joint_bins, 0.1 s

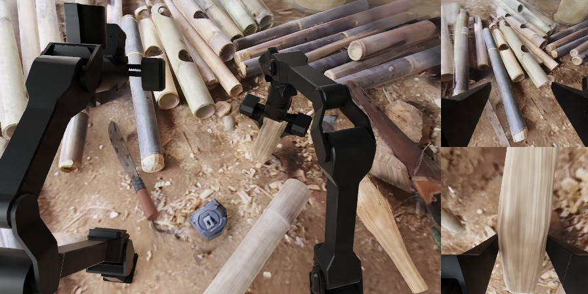R joints 18 123 98 -64 0 39, 396 -104 51, 2 1 -100, -36 -93 -1, 56. L joints 1 69 73 -44 1 -1, 348 230 286, 76 -1 -64, 0 -100 2, 86. Camera -112 -13 726, 54 6 -84, 10 -100 0

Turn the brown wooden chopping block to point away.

126 128 126 131 128 113 44 128 128 128 128 128 128 255
